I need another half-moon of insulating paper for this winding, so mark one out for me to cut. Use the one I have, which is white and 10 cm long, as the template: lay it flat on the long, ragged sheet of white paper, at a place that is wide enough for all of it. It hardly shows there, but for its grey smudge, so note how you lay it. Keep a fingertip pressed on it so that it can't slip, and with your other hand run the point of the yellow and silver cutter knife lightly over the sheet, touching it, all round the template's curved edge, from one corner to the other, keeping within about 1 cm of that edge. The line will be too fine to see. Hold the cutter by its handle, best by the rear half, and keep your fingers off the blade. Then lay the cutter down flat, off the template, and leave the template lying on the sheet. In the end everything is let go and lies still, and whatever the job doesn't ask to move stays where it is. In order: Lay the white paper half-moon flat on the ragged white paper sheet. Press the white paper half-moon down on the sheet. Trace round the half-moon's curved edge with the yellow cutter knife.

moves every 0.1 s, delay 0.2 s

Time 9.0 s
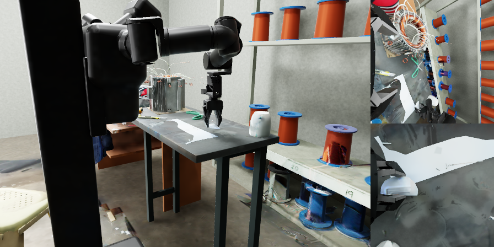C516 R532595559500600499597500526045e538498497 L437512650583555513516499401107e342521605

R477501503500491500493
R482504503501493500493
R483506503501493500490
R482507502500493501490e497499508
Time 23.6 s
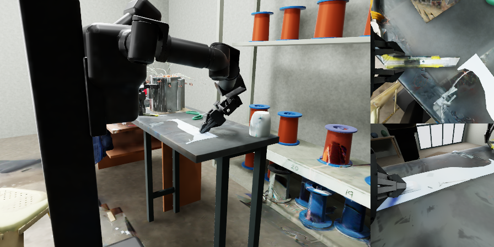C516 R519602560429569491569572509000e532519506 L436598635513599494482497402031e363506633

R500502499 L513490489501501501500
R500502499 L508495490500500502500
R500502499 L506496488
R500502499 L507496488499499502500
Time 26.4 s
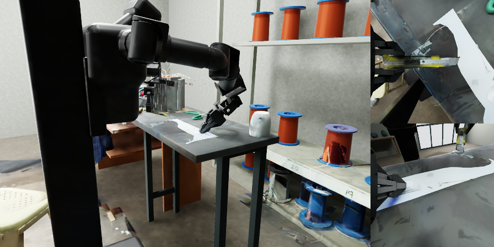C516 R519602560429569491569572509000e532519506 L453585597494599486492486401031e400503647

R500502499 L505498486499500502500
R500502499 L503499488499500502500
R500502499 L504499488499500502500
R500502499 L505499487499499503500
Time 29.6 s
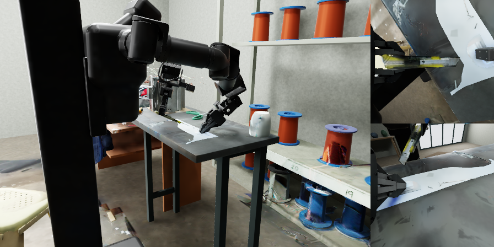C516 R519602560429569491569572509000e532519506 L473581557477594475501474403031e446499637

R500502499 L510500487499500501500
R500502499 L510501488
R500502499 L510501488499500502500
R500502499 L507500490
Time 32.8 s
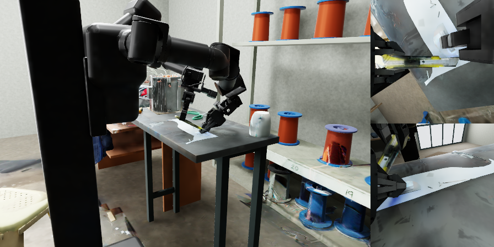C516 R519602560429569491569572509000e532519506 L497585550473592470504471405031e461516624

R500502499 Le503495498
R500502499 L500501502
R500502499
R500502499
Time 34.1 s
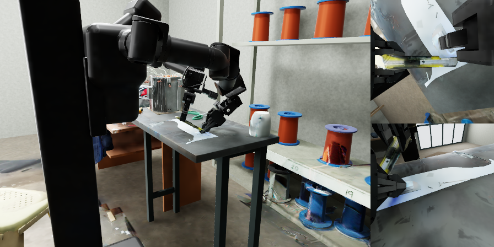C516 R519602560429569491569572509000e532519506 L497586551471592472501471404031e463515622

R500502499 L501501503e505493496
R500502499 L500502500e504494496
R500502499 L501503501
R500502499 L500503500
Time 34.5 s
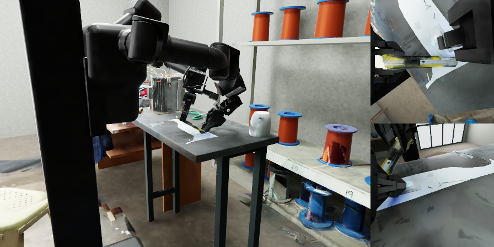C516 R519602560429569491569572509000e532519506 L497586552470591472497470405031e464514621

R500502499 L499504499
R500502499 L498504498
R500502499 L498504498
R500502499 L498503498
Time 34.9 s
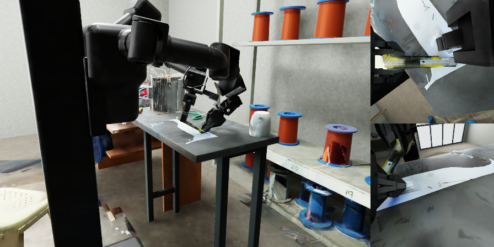C516 R519602560429569491569572509000e532519506 L498588553470592474496471404031e464514620

R500502499 L499502498
R500502499 L499501499
R500502499
R500502499
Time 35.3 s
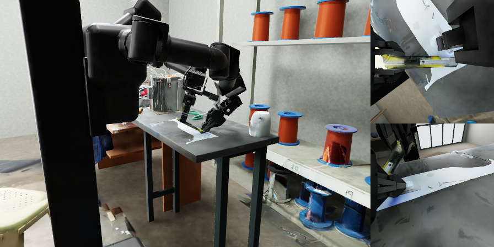C516 R519602560429569491569572509000e532519506 L497588552470592473497471404031e464514620

R500502499
R500502499
R500502499
R500502499
R500502499
R500502499
R500502499 L499500499
R500502499 L498500498
R500502499 L495500496500501501500
R500502499 L492500496
R500502499 L490500495500501502500
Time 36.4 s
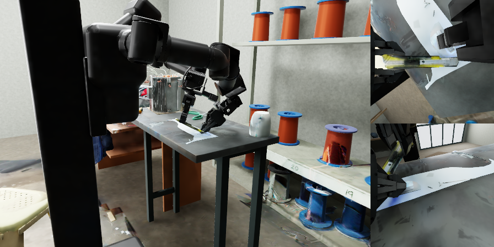C516 R519602560429569491569572509000e532519506 L497588551470591473497471404031e464514620

R500502499 L489500495
R500502499 L489501497500501502500
R500502499 L489500499
R500502499 L489500501501500502500
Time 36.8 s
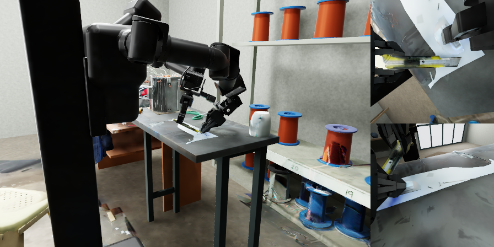C516 R519602560429569491569572509000e532519506 L493588549468591473496470405031e464514621

R500502499 L488500502501500502500e498494503
R500502499 L488500503500501502500
R500502499 L490499505
R500502499 L490499506500500501500
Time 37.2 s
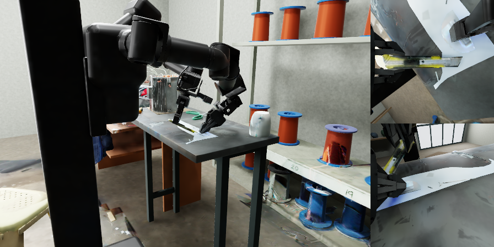C516 R519602560429569491569572509000e532519506 L488589549465590474496471404031e463514622

R500502499 L491499508500500502500
R500502499 L492500509
R500502499 L492500509
R500502499 L492500509501501501500e498489504
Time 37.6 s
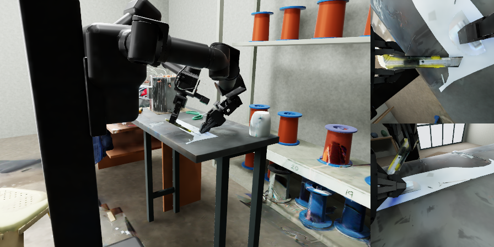C516 R519602560429569491569572509000e532519506 L484589551463589473497470405031e461513624

R500502499 L493499509e500487503
R500502499 L494499511502501501500
R500502499 L494499511
R500502499 L494499511500500501500
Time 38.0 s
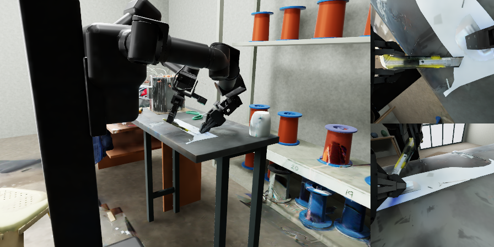C516 R519602560429569491569572509000e532519506 L481589554462589474497471404031e459510626

R500502499 L494500511500501501500e498489503
R500502499 L495500511e501486501
R500502499 L497499513501501501500
R500502499 L497499512
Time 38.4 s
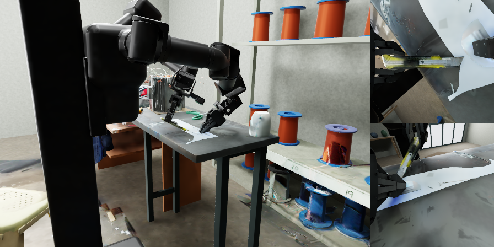C516 R519602560429569491569572509000e532519506 L479589558460588474497470405031e458508628

R500502499 L498500512501500502500
R500502499 L498500512e501487499
R500502499 L498500513e502485499
R500502499 L501499515501501501500
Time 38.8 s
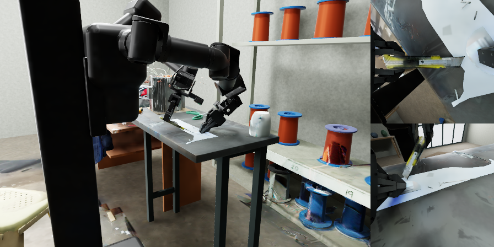C516 R519602560429569491569572509000e532519506 L477589562458587474497470405031e457506629

R500502499 L503499513
R500502499 L505500512
R500502499 L503500511501500501500e506487494
R500502499 L504500511e509484492
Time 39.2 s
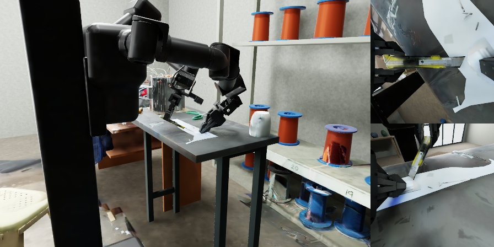C516 R519602560429569491569572509000e532519506 L477589567457587475496470405031e458503628

R500502499 L507499513502501501500
R500502499 L506499509
R500502499 L505499506
R500502499 L505499505e508490492
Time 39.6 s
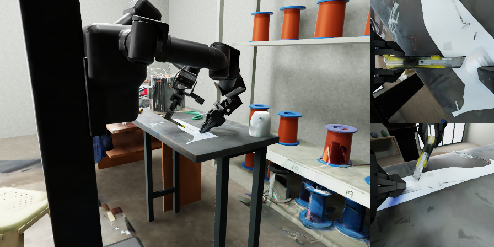C516 R519602560429569491569572509000e532519506 L478589570455586475497470405031e459499627

R500502499 L505500505500501501500e509489490
R500502499 L506499508
R500502499 L506500507
R500502499 L506500506
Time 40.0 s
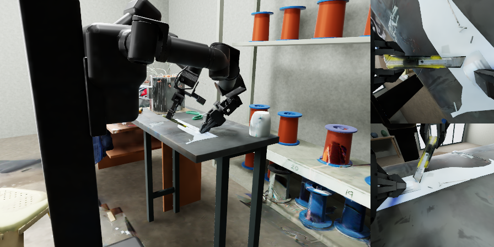C516 R519602560429569491569572509000e532519506 L480589572454585474497470405031e462497624

R500502499 L504500504e507492492
R500502499 L504499502501500501500e508491490
R500502499 L506499504
R500502499 L506499503
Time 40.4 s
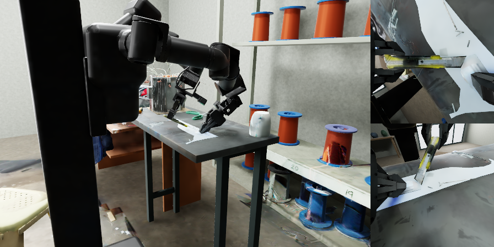C516 R519602560429569491569572509000e532519506 L481589573454585474497469405031e463496623

R500502499 L505499503
R500502499 L505500502e507496491
R500502499 L505500501500501501500e508495490
R500502499 L506499503
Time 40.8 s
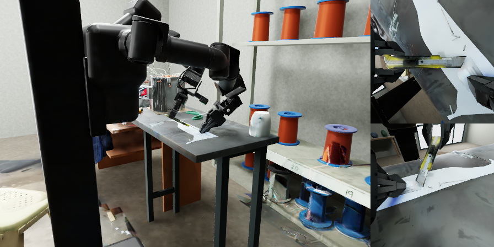C516 R519602560429569491569572509000e532519506 L483589575453585475497471404031e465495621

R500502499 L506499503
R500502499 L505500503
R500502499 L504500502
R500502499 L503500500
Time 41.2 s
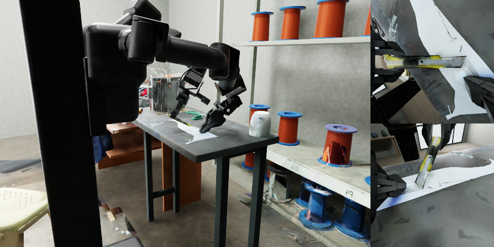C516 R519602560429569491569572509000e532519506 L485588575452585476497471404031e467495618

R500502499 L502499499e504496495
R500502499 Le503496495
R500502499 L502499502
R500502499
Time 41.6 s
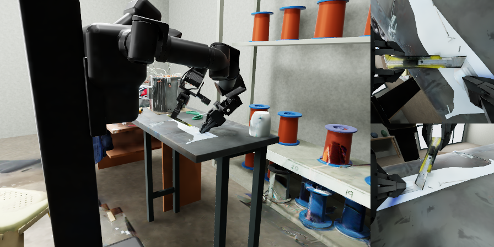C516 R519602560429569491569572509000e532519506 L485589576452584476497471404031e467495617

R500502499
R500502499
R500502499
R500502499
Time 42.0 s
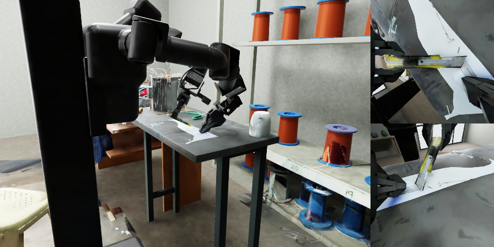C516 R519602560429569491569572509000e532519506 L486589576452585476496471404031e468494617

R500502499
R500502499 L499490500
R500502499 L499479499501500499500
R500502499 L495482504501500498500
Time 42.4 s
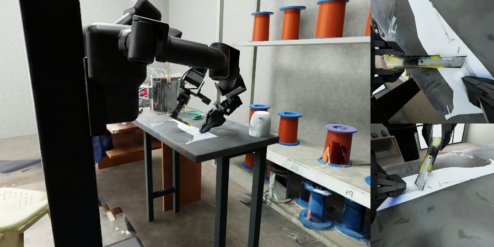C516 R519602560429569491569572509000e532519506 L486588576452585476496471404031e467493617

R500502499 L493492510502500497500
R500502499 L490497513502500497500e488485509
R500502499 L490496511501500497500e489484508
R500502499 L492496509
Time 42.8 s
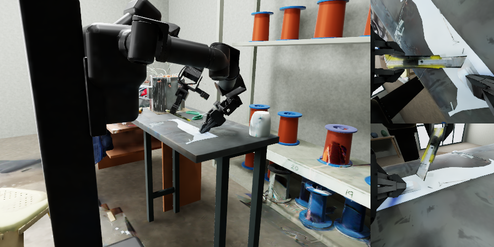C516 R519602560429569491569572509000e532519506 L484583578455586478495473404031e465487619

R500502499 L492498509501500498500
R500502499 L491501510502500498500
R500502499 L490501511502500498500
R500502499 L490501511501500498500
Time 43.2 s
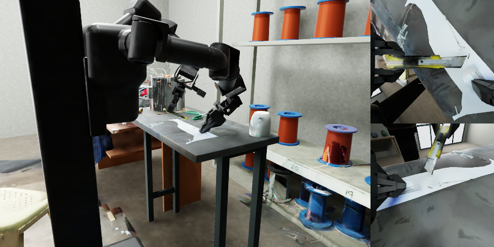C516 R519602560429569491569572509000e532519506 L480582582457588480494475403031e461483622

R500502499 L489501511501500498500
R500502499 L489501511501500497500
R500502499 L492501508
R500502499 L493501508501499498500e491493504
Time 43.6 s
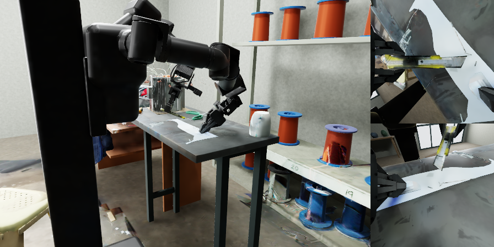C516 R519602560429569491569572509000e532519506 L476583586460590482493477403031e456482626

R500502499 L492502509e490492505
R500502499 L490501511501500498500
R500502499 L490502511501500497500
R500502499 L489502511
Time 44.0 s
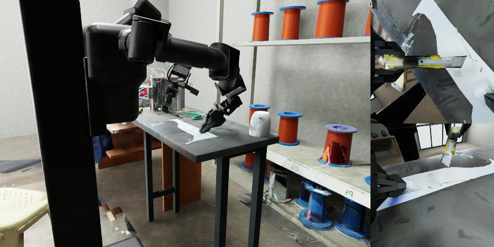C516 R519602560429569491569572509000e532519506 L473584590462591483492479403031e452480629

R500502499 L489502511501500498500
R500502499 L490502510501500498500
R500502499 L492501507
R500502499 L493502508501500498500
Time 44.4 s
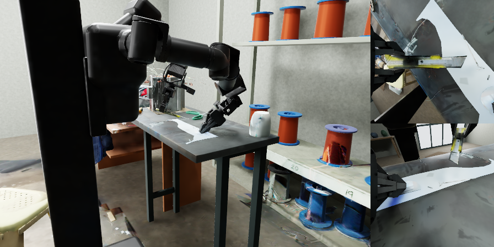C516 R519602560429569491569572509000e532519506 L469584594465592485491481402031e446480633

R500502499 L491503510501500497500
R500502499 L490502511501500497500
R500502499 L490502511
R500502499 L491502510501500498500
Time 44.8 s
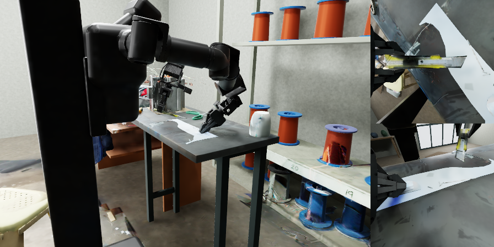C516 R519602560429569491569572509000e532519506 L466585598468594487490482402031e441480636

R500502499 L489502510501500498500
R500502499 L489502510501500497500
R500502499 L491503509
R500502499 L491503509500500498500
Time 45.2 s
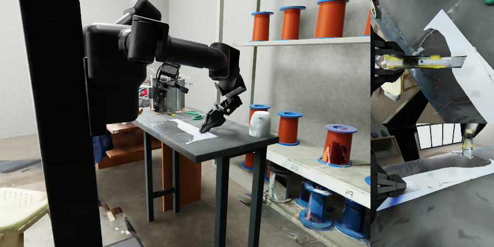C516 R519602560429569491569572509000e532519506 L462586603470595489489485402031e435481639

R500502499 L491502510501500498500
R500502499 L489502510501500498500
R500502499 L490502510501500497500
R500502499 L490502510
